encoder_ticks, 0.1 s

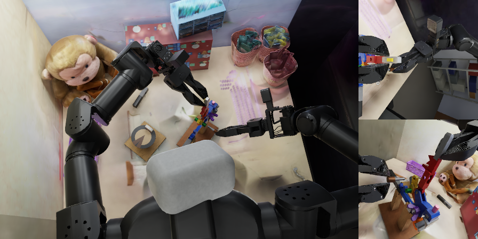R joints -45 -77 69 -108 -100 35 33, 338 -150 204, 9 90 -44, 42 -43 -80, 13. L joints -74 13 -74 -54 34 -2 -90, 428 -102 298, -56 -64 -52, -75 66 1, 14. Camera 6 15 1266, 35 -2 -93, -10 -99 -2
1537,1172,2832,819,914,2452,2426,13,1210,2192,1206,1431,2438,2024,1029,14

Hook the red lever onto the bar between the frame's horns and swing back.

1537,1172,2832,819,914,2452,2426,0,1206,2188,1182,1448,2456,2008,1035,0
